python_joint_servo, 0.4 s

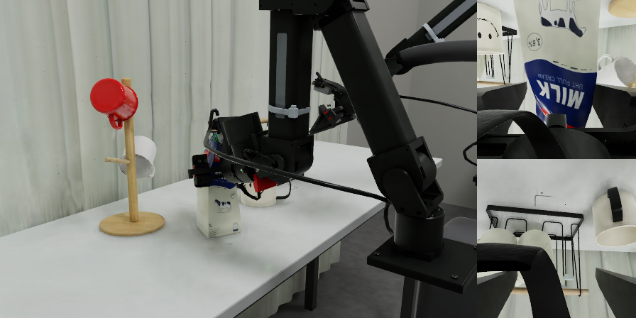R joints 23 89 46 -1 11 10, 385 -127 179, 72 11 -69, -16 99 0, 83. L joints 4 116 28 70 27 11, 421 206 132, 87 -41 -27, 42 91 1, 72. Camera -189 845 374, 64 -73 -24, -75 -66 1
right.servo_j([0.408, 1.560, 0.808, -0.021, 0.192, 0.175])
right.gripper.move(0.083)
left.servo_j([0.061, 2.019, 0.493, 1.220, 0.464, 0.198])
left.gripper.move(0.072)

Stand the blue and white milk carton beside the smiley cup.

right.gripper.move(0.084)
left.servo_j([0.061, 2.018, 0.493, 1.219, 0.461, 0.195])
left.gripper.move(0.056)
